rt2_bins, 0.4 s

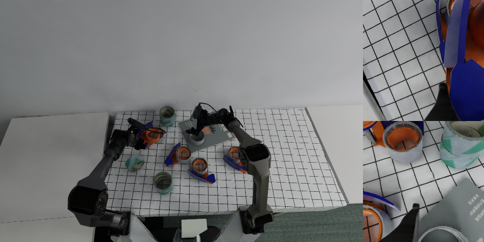R 466 -41 124, 27 65 -71, 92 -39 0, 97. L 347 238 164, 39 -3 -92, -46 -87 -17, 43. Camera -95 20 1066, 52 -1 -85, -1 -100 0

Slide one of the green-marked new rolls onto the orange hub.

0 167 190 130 151 117 88 0 128 128 128 128 128 128 255
